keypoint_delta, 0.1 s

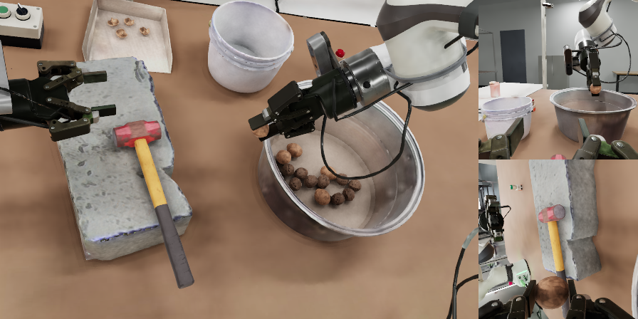R 197 609 452, -77 57 -27, 56 82 13, 41. L -68 604 474, 94 -2 34, 34 0 -94, 66. Camera 847, 22 83 52, 97 -25 0

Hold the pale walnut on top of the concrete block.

R462528527507501502456438490 L505502503501504498497505506
